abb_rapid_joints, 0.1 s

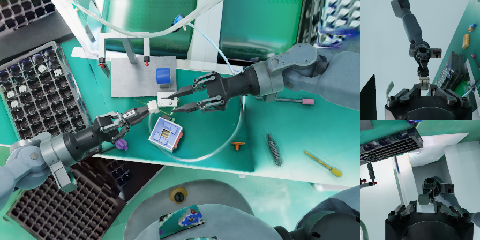R joints -150 -16 83 110 -99 -20 48, 344 -69 286, 8 99 -11, -96 11 26, 33. L joints 147 32 -70 -110 24 -29 -45, 349 -4 282, 12 -99 3, -27 -6 -96, 17. Camera 154 -17 1129, 17 -6 -98, -33 -94 0
T_ROB_R: MoveAbsJ [-149.7,-15.6,83.4,109.5,-98.6,-20.2,48.1], vmax, fine, tool0;
T_ROB_R: g_MoveTo 32.8;
T_ROB_L: MoveAbsJ [146.6,32.1,-69.9,-109.6,24.5,-28.6,-44.7], vmax, fine, tool0;
T_ROB_L: g_MoveTo 16.8;

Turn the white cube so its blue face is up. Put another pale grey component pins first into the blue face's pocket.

T_ROB_R: MoveAbsJ [-149.7,-15.1,83.4,109.8,-98.4,-20.1,48.2], vmax, fine, tool0;
T_ROB_R: g_MoveTo 32.2;
T_ROB_L: MoveAbsJ [147.0,32.4,-70.0,-109.7,24.4,-28.5,-45.0], vmax, fine, tool0;
T_ROB_L: g_MoveTo 2.1;
